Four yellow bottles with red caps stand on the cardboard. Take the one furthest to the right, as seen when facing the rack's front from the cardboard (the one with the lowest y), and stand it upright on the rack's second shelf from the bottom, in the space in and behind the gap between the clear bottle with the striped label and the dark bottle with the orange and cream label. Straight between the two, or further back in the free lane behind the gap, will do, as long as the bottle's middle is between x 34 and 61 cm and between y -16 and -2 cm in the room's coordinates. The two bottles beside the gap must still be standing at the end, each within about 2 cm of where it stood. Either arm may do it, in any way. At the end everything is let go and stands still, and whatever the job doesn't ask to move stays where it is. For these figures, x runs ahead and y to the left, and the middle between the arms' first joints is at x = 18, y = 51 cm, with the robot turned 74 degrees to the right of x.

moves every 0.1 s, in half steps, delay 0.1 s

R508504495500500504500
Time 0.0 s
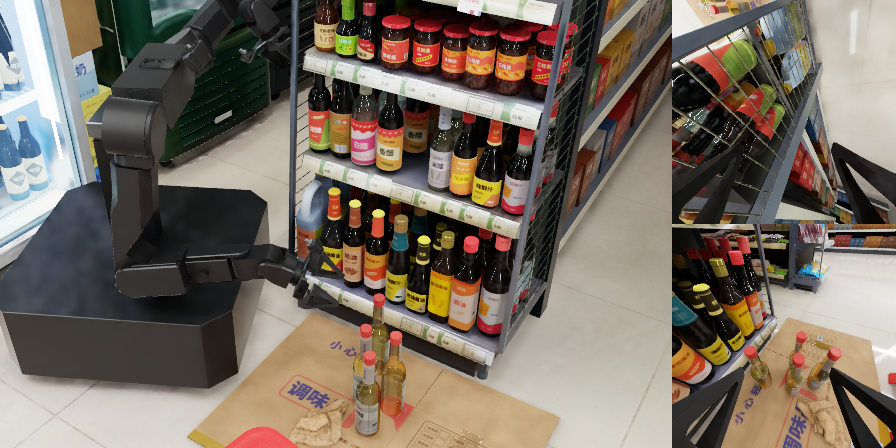C534 R500780600592538488487500401099e380775605 L469700737555583493450539577099e421665806

R511510491501502510500
R532514481504502522490
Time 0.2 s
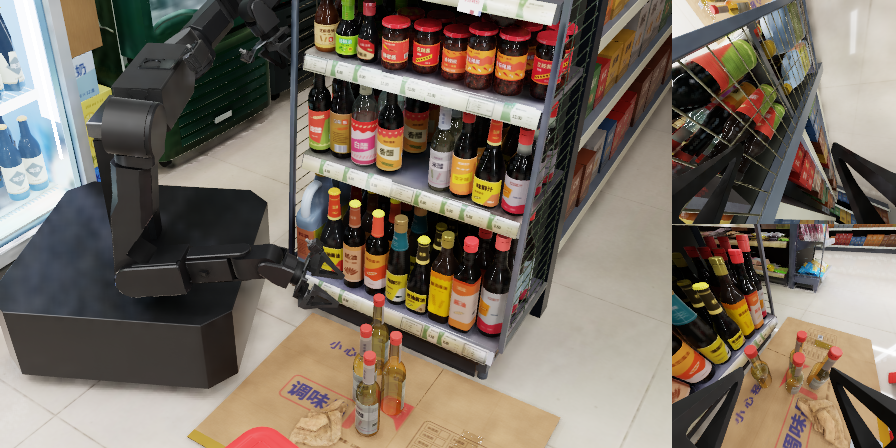C534 R500780601591540488487500401099e380775605 L469700737555583493450539577099e421665806

R545520469505504530490
R558520458503504532485
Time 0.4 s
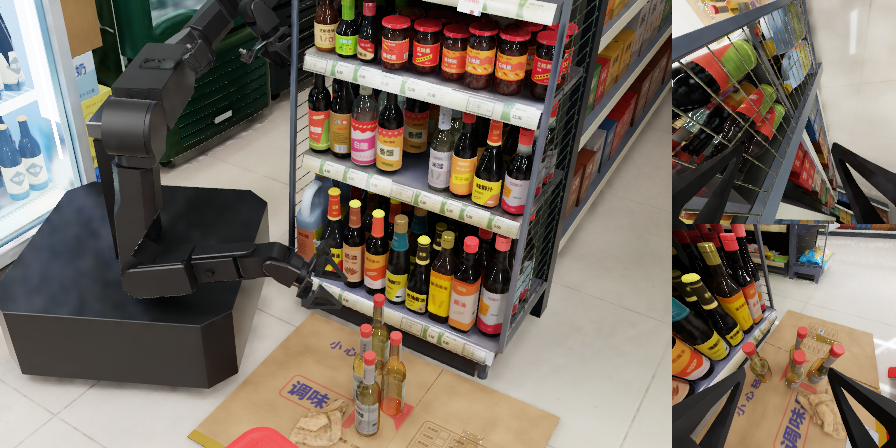C534 R503782600587548489487500401092e385775604 L469700737555583493450539577099e421665806

R555526454504504536491
R553530454506506536486
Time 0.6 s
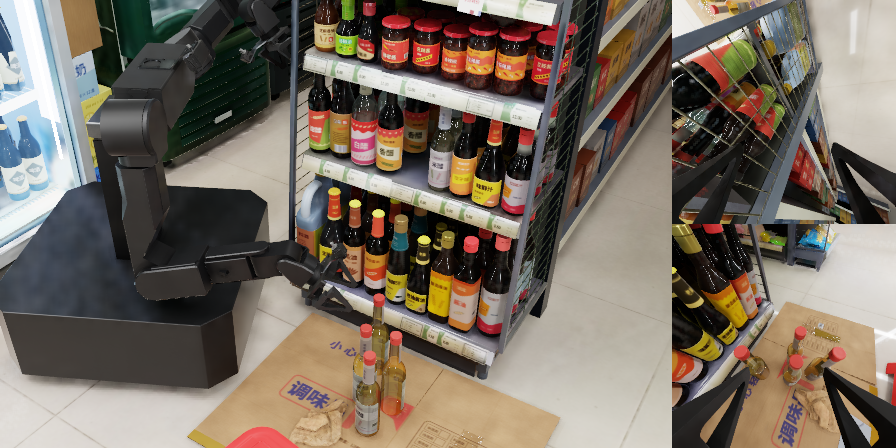C534 R509783597581558489486500401082e394774601 L469700737555583493450539577099e421665806

R548526461505506532491
R535522470505504524495
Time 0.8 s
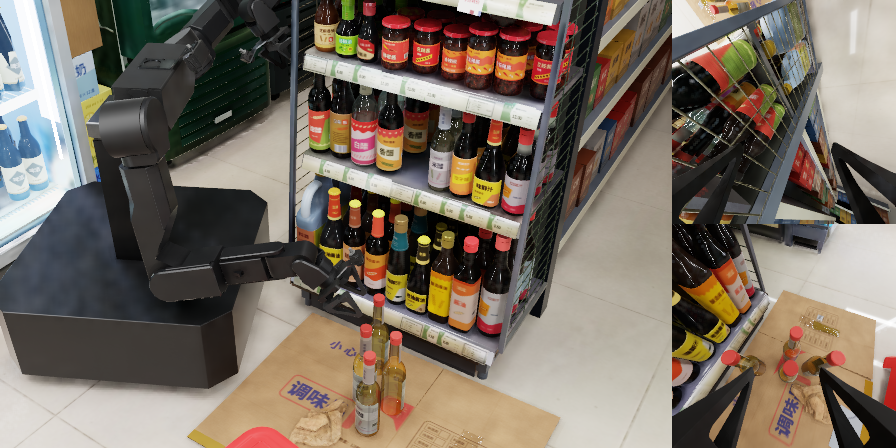C534 R514785593573567488485499401073e403773599 L469700737555583493450539577099e421665806

R525522473504504520492
R520524476504504520492
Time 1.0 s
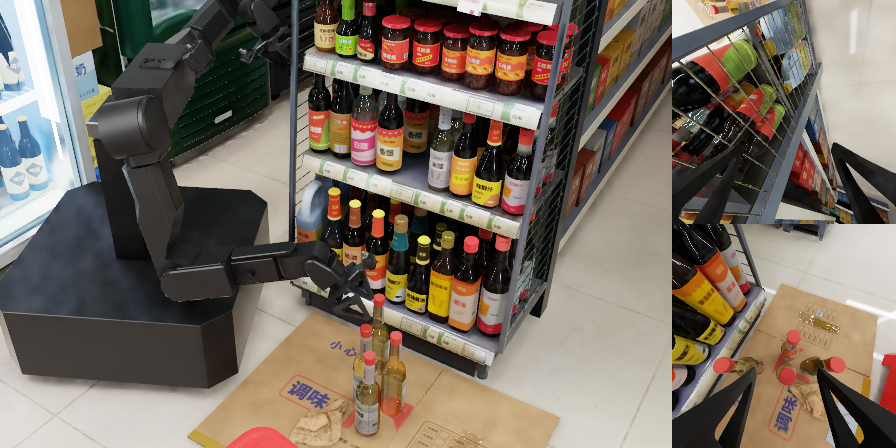C534 R517787591568572489484499401068e409771597 L469700737555583493450539577099e421665806

R520518478504502516495
R516512480503502512500
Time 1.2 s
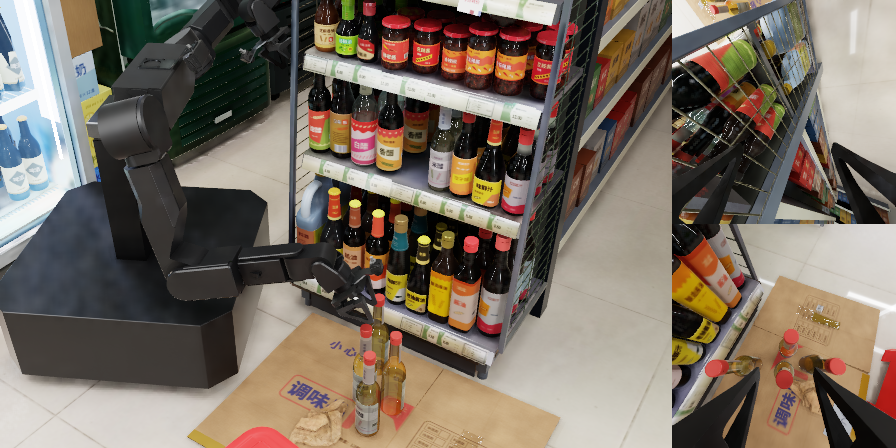C534 R519788590564576489484499401062e412770596 L469700737555583493450539577099e421665806

R510512481503502512500
R508512485503502510500
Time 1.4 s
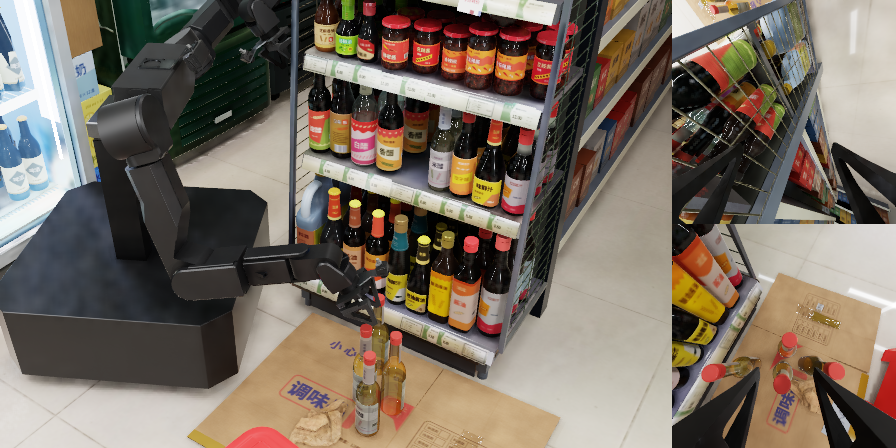C534 R521789589561579489484499401062e415769595 L469700737555583493450539577099e421665806

R510510485501504508500
R510510485501504510500
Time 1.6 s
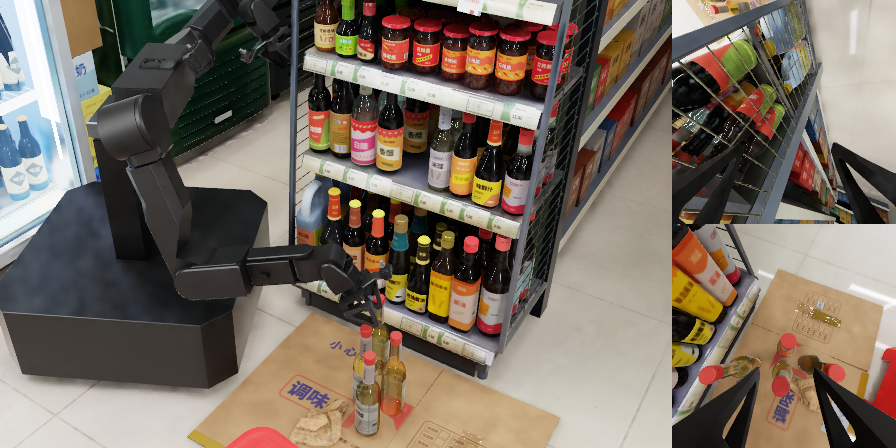C534 R522790588559580490484499401062e417768595 L469700737555583493450539577099e421665806

R510510485503502512500
R507506487501502506500
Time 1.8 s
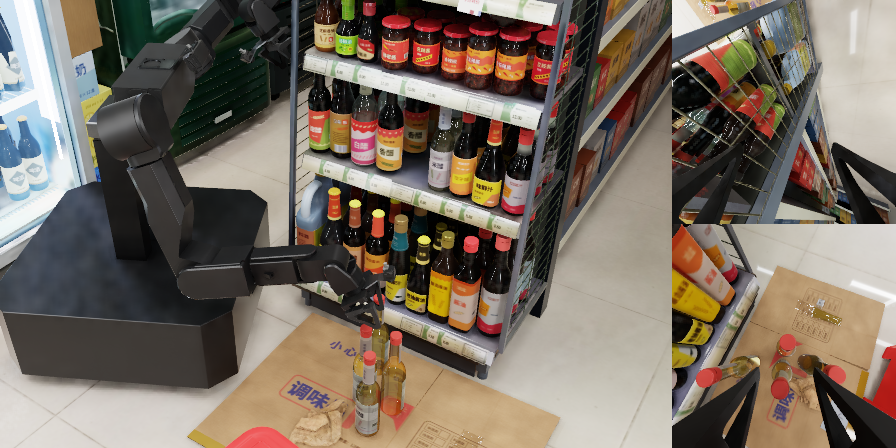C534 R523790587556582490483500401062e419767594 L469700737555583493450539577099e421665806

R501506488
R495508492
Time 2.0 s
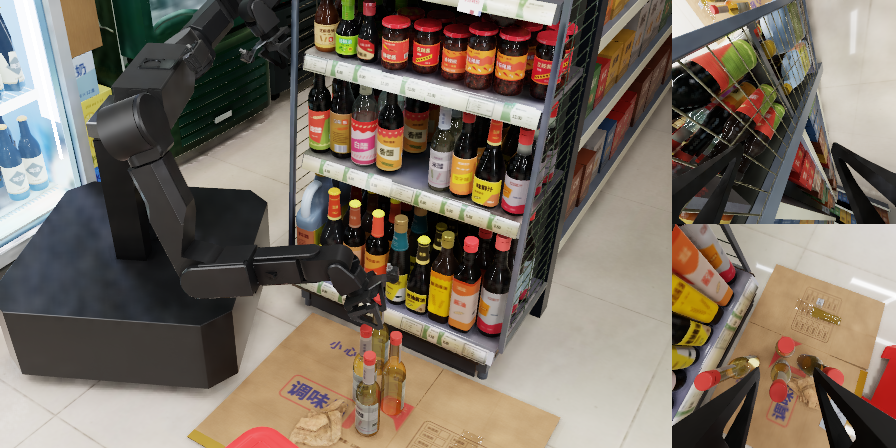C534 R524790587555583490483499401062e420767594 L469700737555583493450539577099e421665806

R495508492
R495508492
R495508492
R495508494
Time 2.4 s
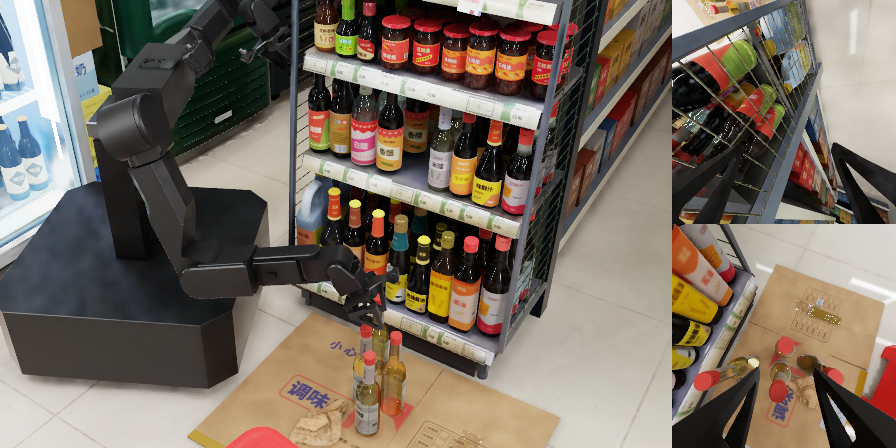C534 R524790586555583490483499402062e420767594 L469700737555583493450539577099e421665806

R498504496
hold
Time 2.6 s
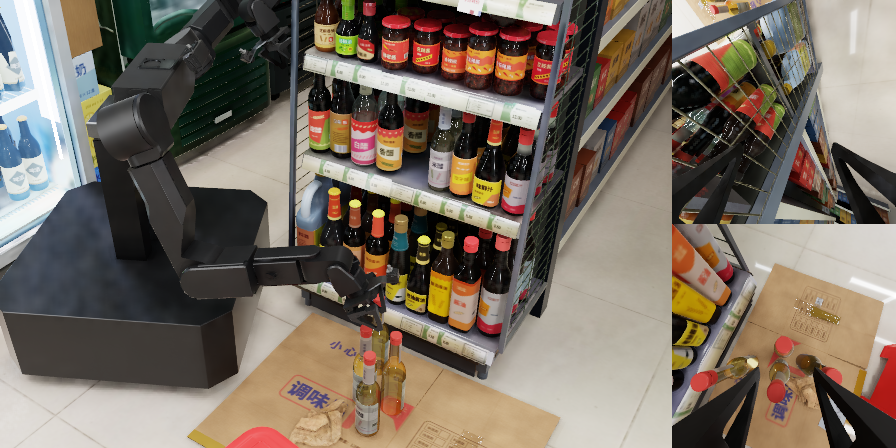C534 R524791586555583489482499402062e420767594 L469700737555583493450539577099e421665806

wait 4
R504508500
R510516501
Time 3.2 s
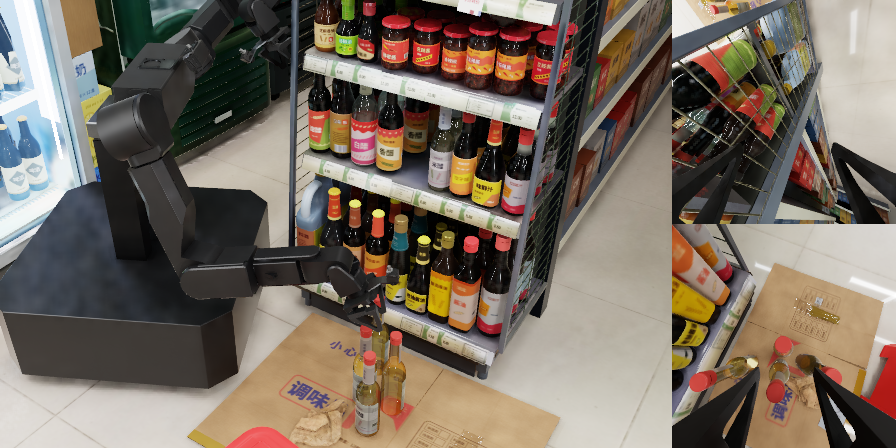C534 R524791586555583489482499402062e420767594 L469700737555583493450539577099e421665806

R520532500
R528536501
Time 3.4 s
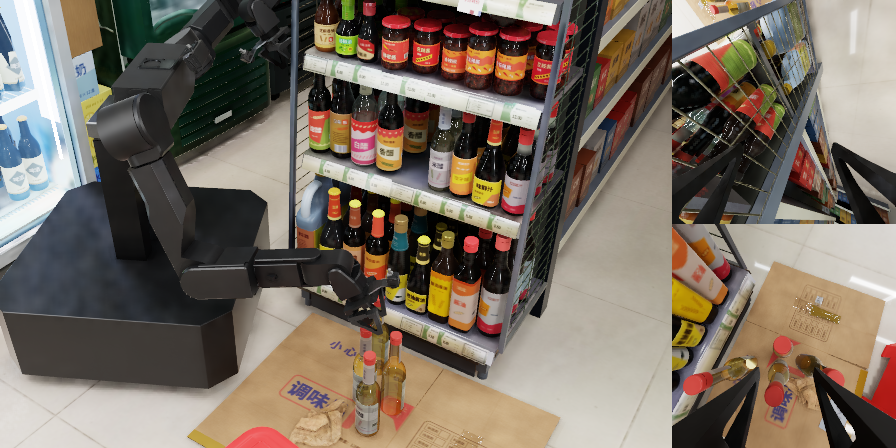C534 R524793585555583489482499402062e420766593 L469700737555583493450539577099e421665806

R523526504
R519524506
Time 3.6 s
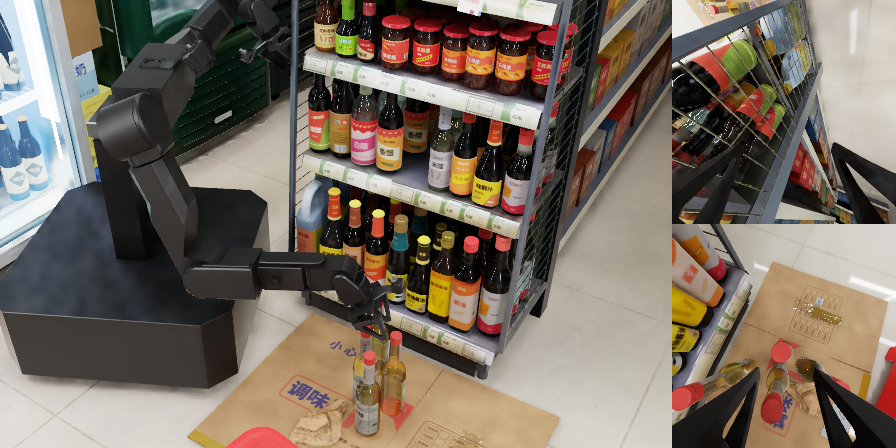C534 R527797584555583489481499402062e422766593 L469700737555583493450539577099e421665806

R519524508
R519520508
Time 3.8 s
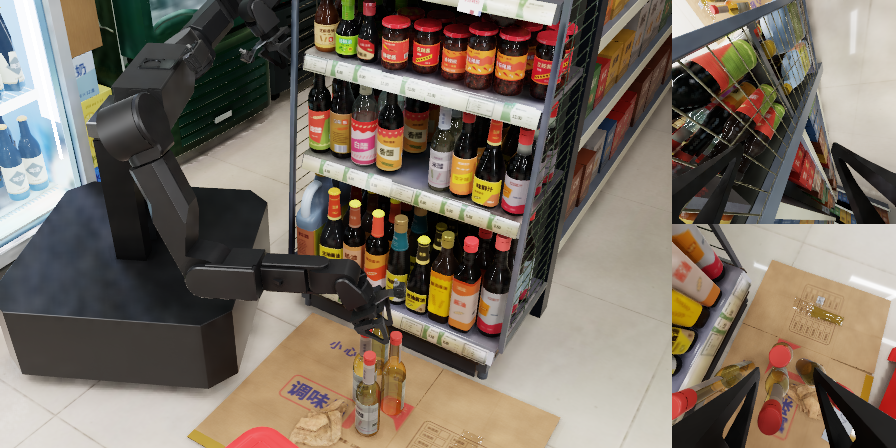C534 R528799584555583489481499402062e423765593 L469700737555583493450539577099e421665806

R517516510
R515514510
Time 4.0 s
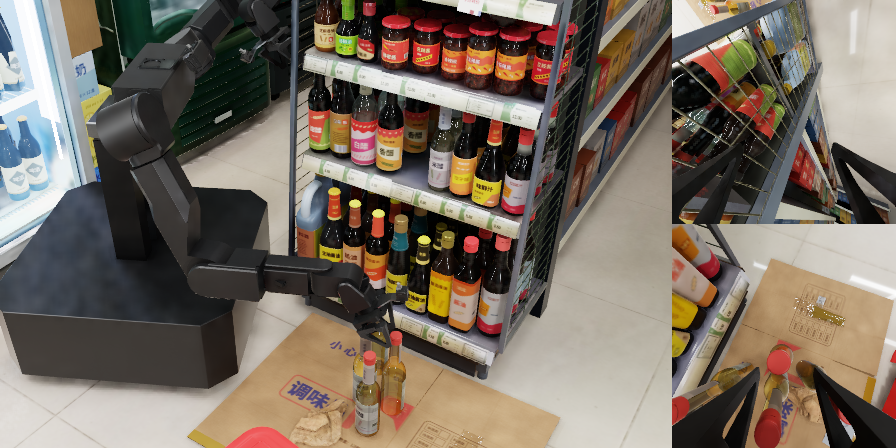C534 R529801583554583489481499402062e425765593 L469700737555583493450539577099e421665806

R515512510
R513510513
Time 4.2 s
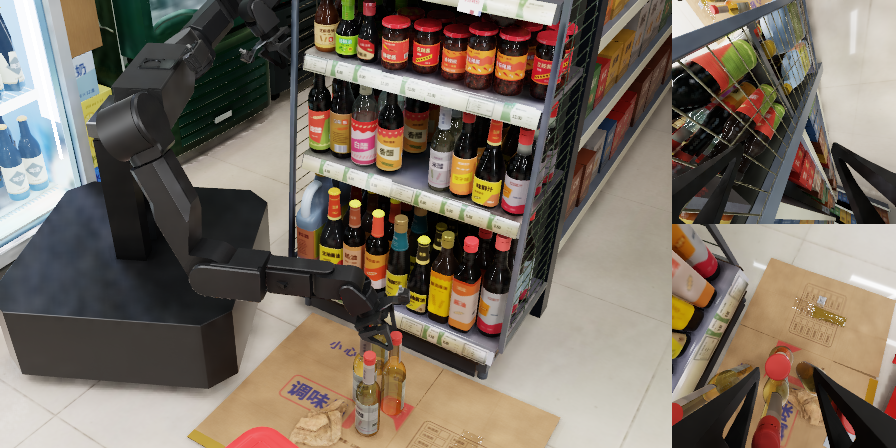C534 R530803583554583489481499402062e426764593 L469700737555583493450539577099e421665806

R511506513
R513504513
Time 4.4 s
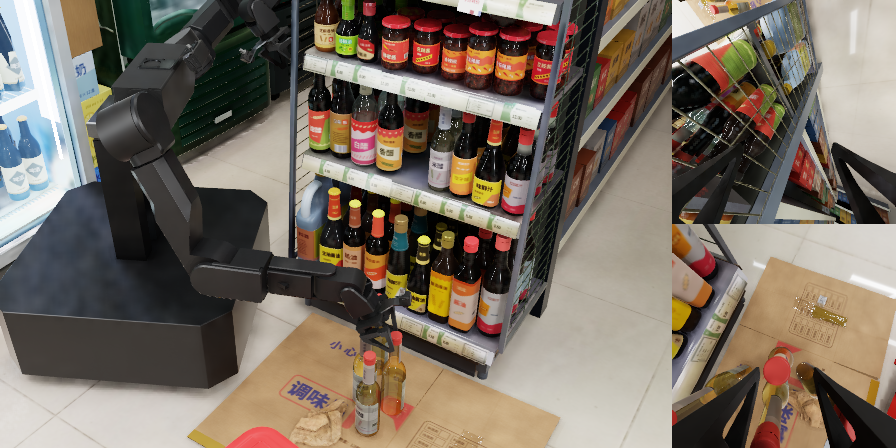C534 R531804583554583489481499402062e426764593 L469700737555583493450539577099e421665806

R515504510
R511502513500498500483
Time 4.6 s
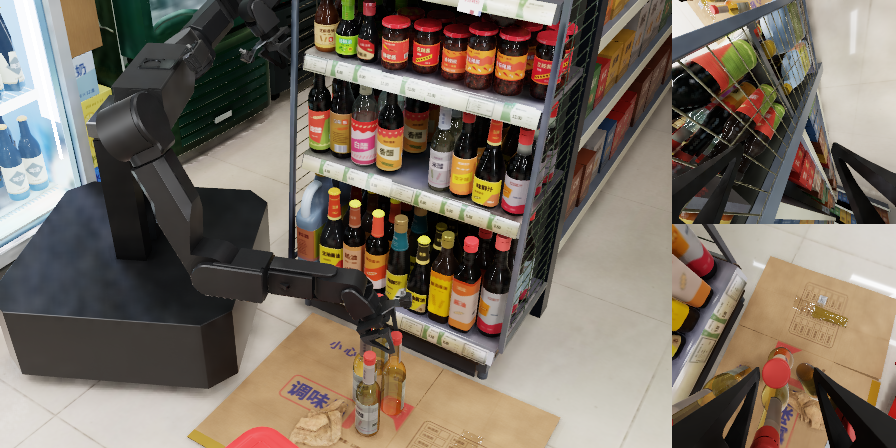C534 R531805583554583489481499402062e427763593 L469700737555583493450539577099e421665806

R507498513500498500483
R507496513500498500491
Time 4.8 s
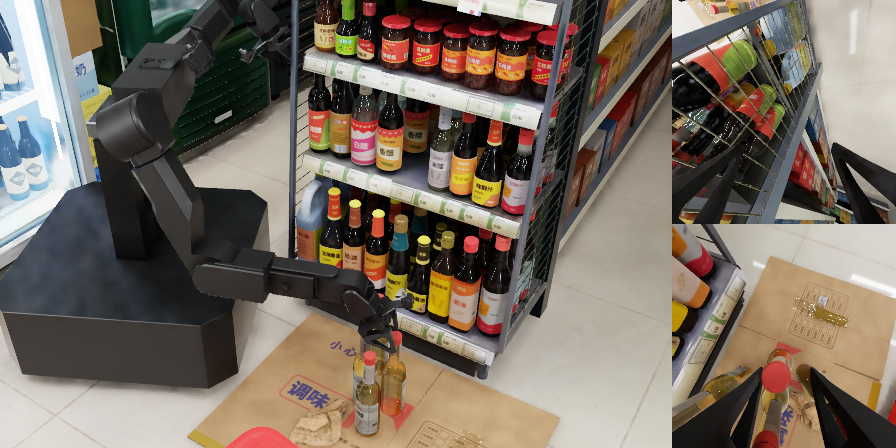C534 R532805583554583489481499402048e427763593 L469700737555583493450539577099e421665806

R507496513
R507496513
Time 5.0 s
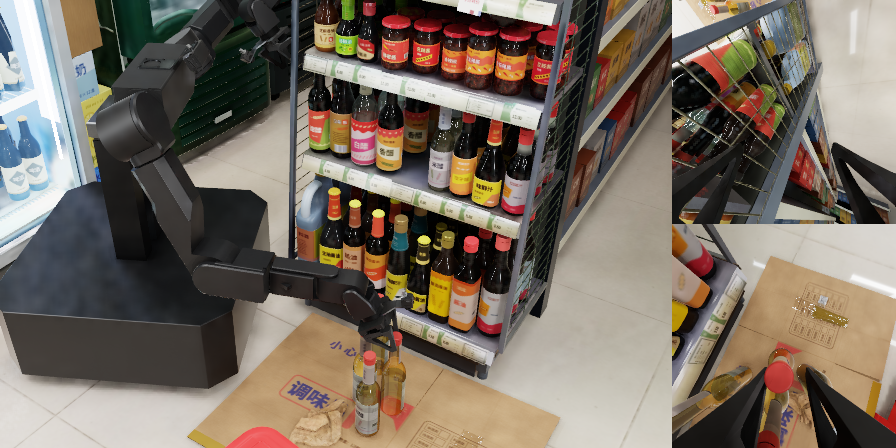C534 R532805583554583489481499402043e428763593 L469700737555583493450539577099e421665806

R507496513
R507496513500498498460
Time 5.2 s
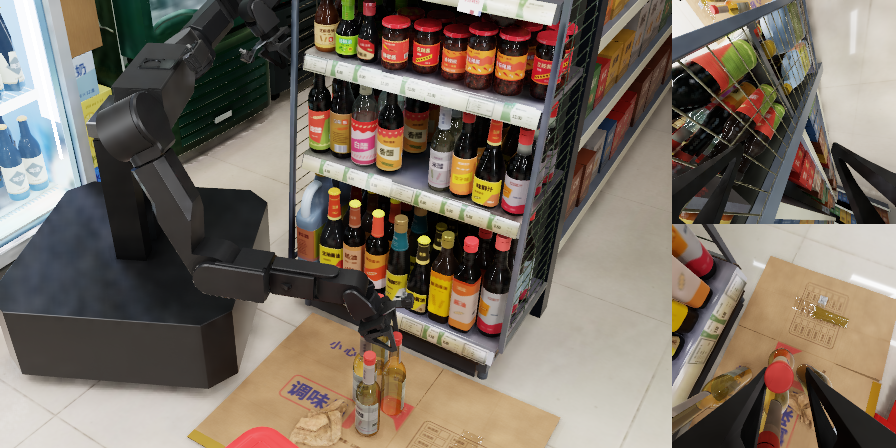C534 R532805583554583489481499402043e428763593 L469700737555583493450539577099e421665806

R505496512502498498460
R503498508502498500471
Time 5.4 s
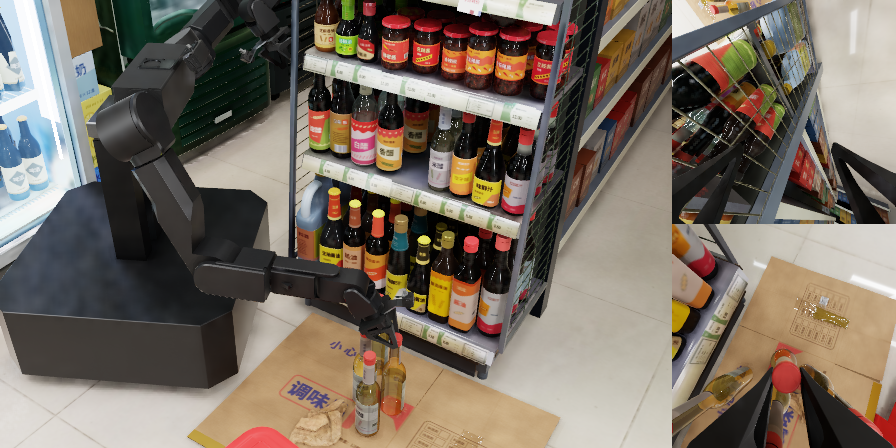C534 R532805584554583489482499402028e428763593 L469700737555583493450539577099e421665806

R500498502500500500474
R502498502500500500474
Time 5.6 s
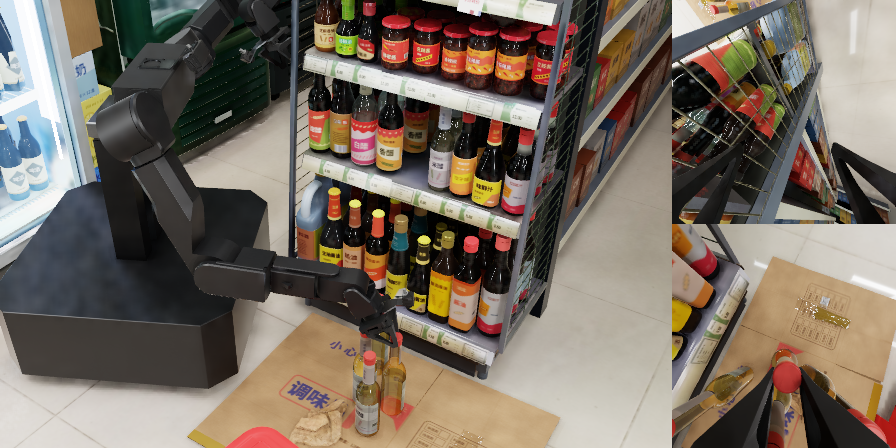C534 R532805584554583490482499402027e428763593 L469700737555583493450539577099e421665806

R502498502500500500474
R502498502
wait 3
R502490500
R502482500
